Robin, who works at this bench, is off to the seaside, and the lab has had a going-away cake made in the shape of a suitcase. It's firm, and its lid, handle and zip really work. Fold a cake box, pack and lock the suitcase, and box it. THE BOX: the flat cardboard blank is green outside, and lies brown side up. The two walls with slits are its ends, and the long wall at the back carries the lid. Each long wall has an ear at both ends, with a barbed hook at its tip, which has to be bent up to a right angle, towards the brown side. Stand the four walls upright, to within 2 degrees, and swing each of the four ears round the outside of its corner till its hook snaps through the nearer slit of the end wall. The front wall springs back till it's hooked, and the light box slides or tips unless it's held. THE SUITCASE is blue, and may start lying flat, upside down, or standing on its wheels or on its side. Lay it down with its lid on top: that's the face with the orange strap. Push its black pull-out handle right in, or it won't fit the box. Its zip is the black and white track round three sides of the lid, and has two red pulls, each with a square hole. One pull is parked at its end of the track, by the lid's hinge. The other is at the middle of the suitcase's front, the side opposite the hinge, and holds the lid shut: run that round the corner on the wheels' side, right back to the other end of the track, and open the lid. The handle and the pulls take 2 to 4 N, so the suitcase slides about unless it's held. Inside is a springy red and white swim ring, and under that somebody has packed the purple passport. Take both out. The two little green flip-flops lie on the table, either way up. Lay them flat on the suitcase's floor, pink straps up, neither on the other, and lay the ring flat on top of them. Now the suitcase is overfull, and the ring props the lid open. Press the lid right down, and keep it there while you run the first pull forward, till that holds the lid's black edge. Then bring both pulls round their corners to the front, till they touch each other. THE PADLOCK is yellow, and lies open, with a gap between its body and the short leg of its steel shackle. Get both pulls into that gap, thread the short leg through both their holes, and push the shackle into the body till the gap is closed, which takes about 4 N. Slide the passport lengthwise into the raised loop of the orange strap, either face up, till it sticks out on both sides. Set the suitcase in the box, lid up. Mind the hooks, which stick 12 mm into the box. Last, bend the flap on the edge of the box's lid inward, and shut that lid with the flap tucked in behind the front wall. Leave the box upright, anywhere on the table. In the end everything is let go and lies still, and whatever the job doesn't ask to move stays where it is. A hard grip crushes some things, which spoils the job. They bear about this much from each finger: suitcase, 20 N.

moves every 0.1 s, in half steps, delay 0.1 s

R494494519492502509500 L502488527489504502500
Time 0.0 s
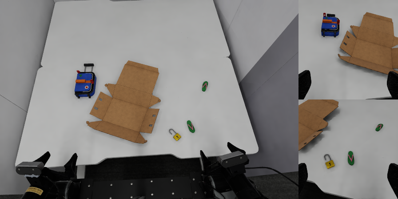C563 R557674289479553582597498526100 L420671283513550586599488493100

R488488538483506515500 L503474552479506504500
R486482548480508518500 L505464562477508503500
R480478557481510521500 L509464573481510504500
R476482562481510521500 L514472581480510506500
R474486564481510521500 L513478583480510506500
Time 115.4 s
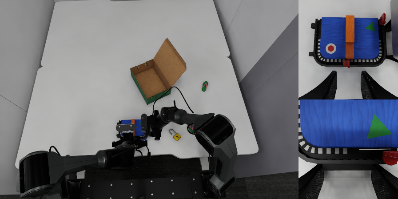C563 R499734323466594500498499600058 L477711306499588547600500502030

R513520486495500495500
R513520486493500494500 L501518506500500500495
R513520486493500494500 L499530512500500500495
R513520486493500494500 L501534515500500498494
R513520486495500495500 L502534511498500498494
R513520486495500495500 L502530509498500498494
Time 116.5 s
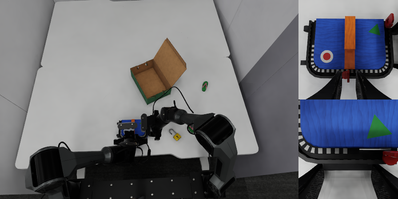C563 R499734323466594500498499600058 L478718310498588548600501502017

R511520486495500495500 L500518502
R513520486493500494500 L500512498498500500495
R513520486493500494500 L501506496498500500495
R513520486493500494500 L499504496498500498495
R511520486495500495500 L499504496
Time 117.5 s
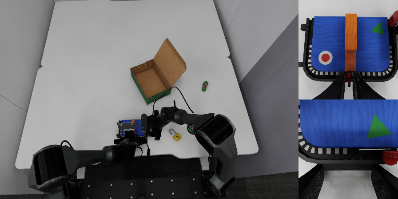C563 R499734323466594500498499600058 L477721311498588547600500502009

R513520486495500495500 L500498500500500500495
R513520486495500495500
R513520486495500495500
R514520484493500494500
R514520484493500494500
R514520484493500494500
R513520486495500495500
R513520486495500495500
R513520486493500494500
R514520484493500494500
R514520484493500494500
R511520486495500495500
R511520486495500495500
R513520486493500494500
R513520486493500494500
R513520486493500494500
R513520486495500495500
R513520486495500495500
R513520486495500495500
R514520484493500494500
R514520484493500494500
R514520484493500494500
R513520486495500495500
R513520486495500495500
R513520486493500494500
R514520484493500494500 L500500500500500500505
R512520484493500494500 L500500500500500500505
R511520486495500495500
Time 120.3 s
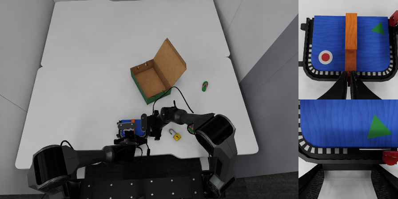C563 R499734323466594500498499600058 L477721311499588547600500502003

R513520486495500495500
R513520486495500495500 L500506500
R513520486493500494500 L500504500
R514520484493500494500 L500504500
R513520486495500495500 L502504498
R513520486495500495500 L502504498
R513520486493500494500
R513520486493500494500
R514520484495500495500
R513520486495500495500
R513520486495500495500
R514520484493500494500
R514520484493500494500
R514520484493500494500
R513520486495500495500
R513520486495500495500
R513520486495500495500
R514520484493500494500
R514520484493500494500
R514520484493500494500
R513520486495500495500
R513520486495500495500
R513520486495500495500
R514520484493500494500
R514520484493500494500
R514520484495500495500
R513520486495500495500
R513520486493500494500
R514520484493500494500 L500500500500500500506
R514520484495500495500 L500500500500500500506
R513520486495500495500
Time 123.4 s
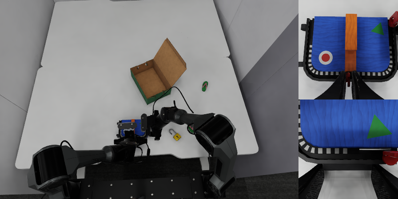C563 R499734323466594500498499600058 L477721311499588547600500502007

R514520484493500494500
R513520486493500494500
R514520484495500495500
R513520486495500495500
R513520486495500495500
R514520484493500494500
R514520484493500494500
R513520486495500495500
R513520486495500495500
R514520484493500494500
R513520486495500495500
R514520484495500495500
R514520484493500494500
R515520487493500494500
R515520487495500495500
R513520486495500495500
R514520484495500495500
R514520484493498494500
R514520484493500494500
R514520484495500495500
R513520486495500495500
R514520484493500494500
R514520484495500495500
R514520484495500495500
R514520484493500494500
R513520486493500494500
R514520484495500495500
R513520486495500495500
R513520486495500495500
R513520486495500495500 L500500500500500500510
R513520486493500494500 L500500500500500500510
R513520486493500494500
R514520484495500495500
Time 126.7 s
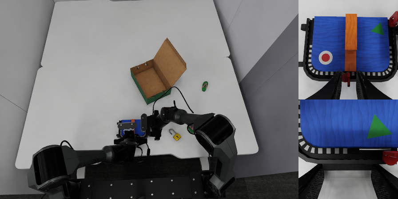C563 R499734323466594500498499600058 L477721311499588547600500502018

R513520486495500495500
R513520486495500495500
R513520486495500495500 L500500500500500500495
R513520486495500495500 L500500500500500500495
R514520484493500494500 L500500500500500500494
R515520487495500495500 L500500500500500500495
R513520486495500495500 L500500500500500500495
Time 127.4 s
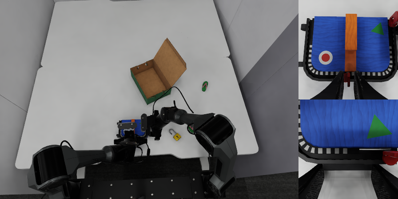C563 R499734323466594500498499600058 L477721311499588547600500502012

R514520484495500495500
R514520484495500495500
R513520486493500494500
R515520487493500494500
R514520484495500495500
R513520486495500495500
R513520486495500495500
R513520486495500495500
R514520484493500494500
R514520484493500494500
R514520484495500495500
R513520486495500495500
R513520486493500494500
R515520487495500495500 L500500500500500500496
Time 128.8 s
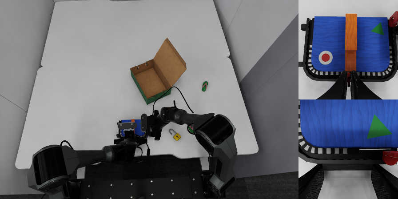C563 R499734323466594500498499600058 L477721311499588547600500502004

R514520484495500495500
R514520484493500494500
R513520486495500495500
R514520484495500495500
R514520484493500494500 L500500500500500500508
R513520486495500495500
R513520486495500495500
R514520484493500494500
R515520487495500495500
R513520486495500495500
R514520484493500494500
R514520484495500495500
R514520484495500495500 L484504499501496504500
R514520484493500494500 L469508500500494508500
R515520487493500494500 L455510499499492512500
R515520487495500495500 L444514496499490516500
R513520486495500495500 L431514496499490516500
R514520484495498495500 L421516496499490516500
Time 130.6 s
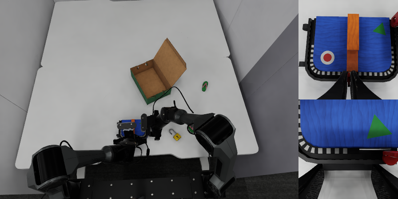C563 R499734323466594500498499600058 L476721311498588547600501503003

R514520484495498495500 L415514494499490516500
R514520484495500495500 L415512496499492514500
R514520484493500494500 L416512499499492512500
R514520484493500494500 L418512501499492512500
R514520484495500495500 L422510510499490512500
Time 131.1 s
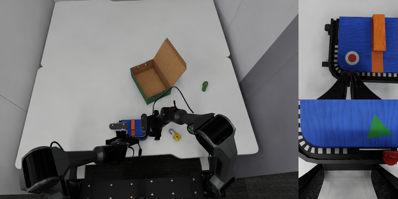C563 R499734323466594500498499600058 L467721311496588547600503504003

R513520486495500495500 L427508517501490513500
R514520484495500495500 L439506526502492511500
R513518486495500495500 L450502534502494509500
R513518486495500495500 L466500534501496506500
R513518486495498495500 L481500531502498502500
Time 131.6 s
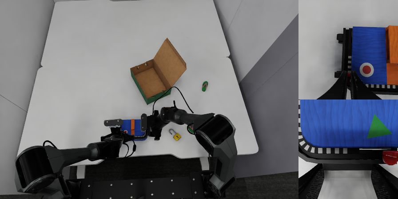C563 R499734323466594500499500600058 L462721315497588548600502504003

R514518484495498495500 L489498534502500500500
R514518484495498495500 L494498538
R513518486495498495500 L495498544
R514518484495498495500 L494498548
R514518484495496495500 L492498545
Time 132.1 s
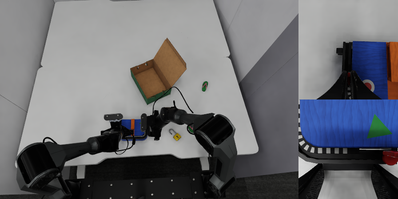C563 R499734323466594500499500600058 L462721322498588548600501503003

R514518484495496495500 L494498540500498500500
R514518484495498495500 L493498533
R513518486495498495500 L493498523
R513518486495498495500 L494498519
R514518484495496495500 L494498519
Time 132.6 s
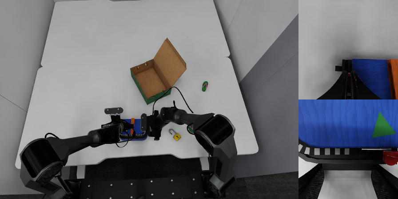C563 R499734323466594500499500600058 L462721328498588548600501502003

R514518484495496495500 L493500521
R514518484495498495500 L495500523
R513518486495498495500 L495500522500498500500
R513518486495498495500 L495500515
R514518484495496495500 L494500509
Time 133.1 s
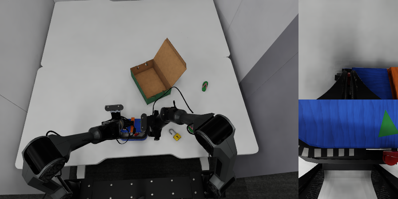C563 R499734323466594500499500600058 L462721332498588548600501502003

R514518484495496495500 L495500505
R513518486495498495500 L495500505
R513518486495498495500 L495500505
R513518486495498495500 L495500505
R514518484495496495500 L495500503
R513518486495496495500 L495500503
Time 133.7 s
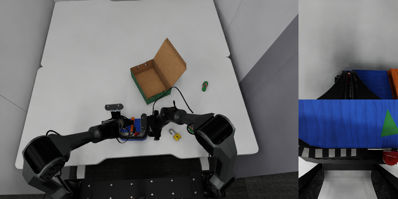C563 R499734323466594500499500600058 L462721333498588548600501502003

R513518486495498495500 L496500501
R513518486495498495500 L496500501
R513518486495498495500 L496500501
R513518486495498495500 L496500501
R513518486495496495500 L496498501
R513518486495496495500 L496500501
R513518486495498495500
R513516486495498495500
R513518486495498495500
R513518486495498495500
R513516488497496495500
R513516486495496495500 L500500498500500500514
R513518486495498495500 L501500494500500500514
R510512490497498497500 L508500490500504500507
R507508495 L517500485500508500500
R505504497498500498500 L516476473500510500500
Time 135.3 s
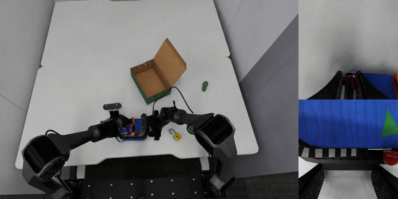C563 R499734323466594500499500600058 L460721333497588548600500507016

R502500498500500500500 L515452460500510502500
L513438448500510502500
L513436439502510502500
R503502497498500498523 L508456424508512502495
R503502497498500498523 L501476410514512503495
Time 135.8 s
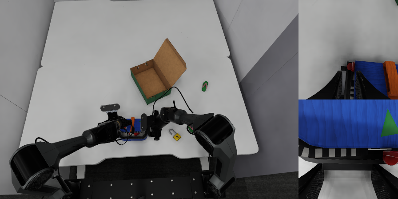C563 R499734323466594500499500600063 L460711327496587549600500508015

R502500498500500500513 L498490414514510501495
L517498420514510501495
L537504422514512501500
L535504442510512500500
R504476501 L547512451506510501500
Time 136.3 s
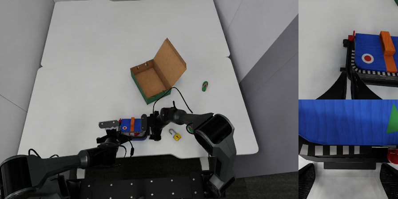C563 R499735322467594499500501600080 L462709312497583556600499507004

R512458501 L561524454503510505500
R516448503 L569526455501510504500
R536446502500500500495 L552514468502512500500
R555446499498500500495 L529504480502512500500
R566448500498500500494 L515500487502512502500
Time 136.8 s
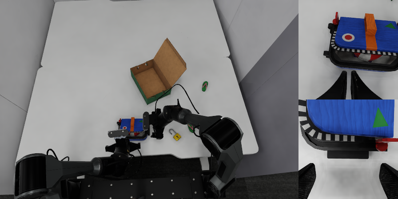C563 R503727323466594500500500600078 L470713305496582557600500508004

R549462498498500498494 L513500488502512502500
R541468499500498498494 L515500489502512502500
R537470498500498500494 L515498489502512502500
R535470499500498500494 L510500492502510502500
R531474498500498500494 L507500495500506502500
